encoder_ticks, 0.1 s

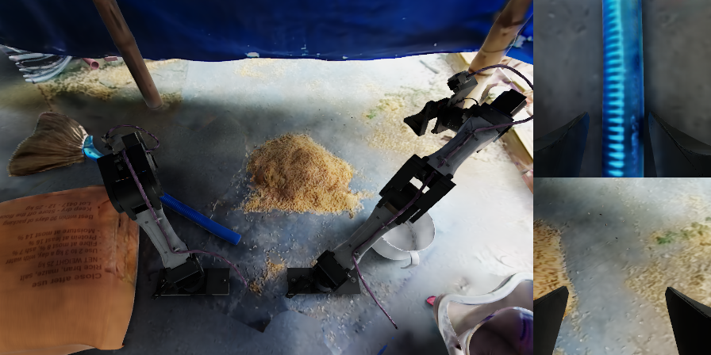R joints -52 123 127 -59 -69 -52, 413 -475 279, 86 42 -28, 43 -90 -1, 87. L joints 27 113 58 12 -31 -12, 366 470 24, 32 75 -58, 84 -51 -19, 53. Camera -174 -16 867, 53 -1 -85, -1 -100 1
1457,3450,3495,1380,1259,1453,87,2358,3331,2711,2180,1695,1914,53

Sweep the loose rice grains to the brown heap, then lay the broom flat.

1457,3450,3495,1380,1259,1453,87,2369,3327,2766,2075,1739,1882,54
